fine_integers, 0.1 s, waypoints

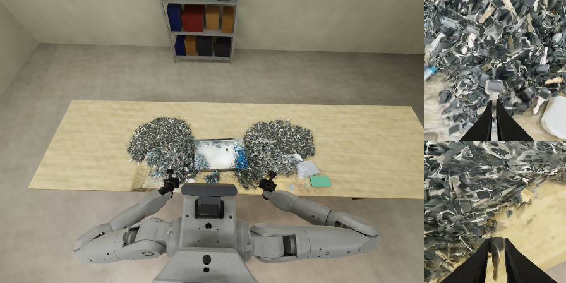R 351 -390 71, 54 -24 -81, -39 -92 2, 20. L 346 282 73, 59 5 -81, 8 -100 0, 5. Camera 43 -13 1327, 44 2 -90, 4 -100 0
35081,-39013,7123,28092,-5585,9091,2024,34560,28178,7262,-29587,-1173,-9669,511

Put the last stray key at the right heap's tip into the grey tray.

39576,-34216,7375,28943,-3277,9701,0,40139,24262,7574,-29931,1033,-10142,0
